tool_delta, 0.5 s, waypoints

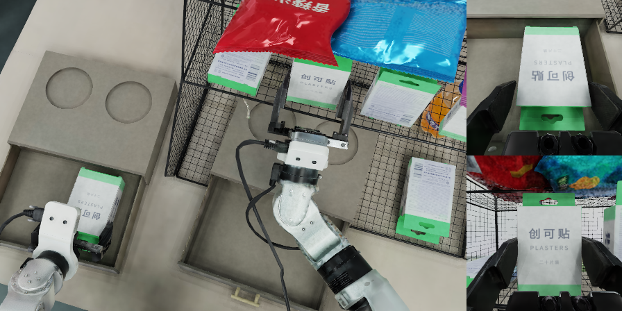R 110 670 355, 18 -46 87, 98 2 -20, 71. L -237 898 227, 19 64 74, 97 0 -24, 81. Camera 934, 0 94 35, 100 0 0

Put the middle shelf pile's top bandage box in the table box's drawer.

R500500500500500500494 L505503471499501502501
